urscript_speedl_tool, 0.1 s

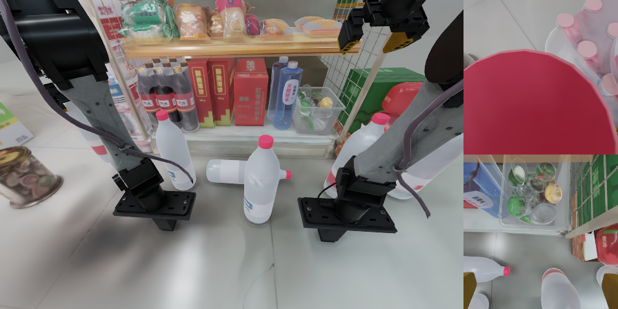R 333 99 495, 3 86 51, 100 0 -6, 94. L -535 241 550, -53 74 41, 62 0 79, 74. Camera 549, -2 67 74, 100 4 0

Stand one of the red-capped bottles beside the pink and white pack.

speedl(in_tool([0.000, 0.000, 0.000, 0.00, 0.00, 0.00]), a=5) # right
rq_move(0) # right
speedl(in_tool([0.098, -0.061, 0.076, 0.02, 0.01, -0.06]), a=5) # left
rq_move(165) # left
